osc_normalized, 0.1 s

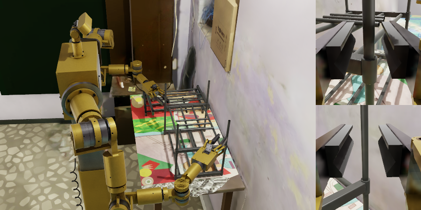R 605 -220 322, 67 74 0, 74 -67 0, 26. L 394 244 247, 37 -93 -2, -93 -37 0, 27. Camera 122 -1490 1426, 11 82 -56, 99 -13 0

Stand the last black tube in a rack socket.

[0.000, 0.000, 0.000, 0.000, 0.000, 0.000, 0.38, -0.020, 0.058, 0.053, 0.000, 0.000, 0.000, 0.39]
